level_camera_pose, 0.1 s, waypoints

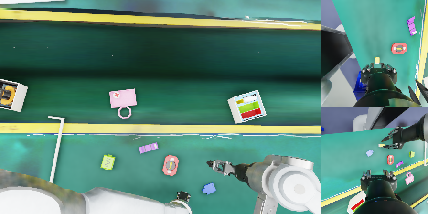R 228 775 -84, -29 96 5, -93 -29 23, 58. L 132 837 -209, 25 97 -6, 23 0 97, 33. Camera 868, 6 99 13, 100 -6 0
R557694229471596505407471523058 L533709198525597494523500597033

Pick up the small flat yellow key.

L533713198525597494522500597000
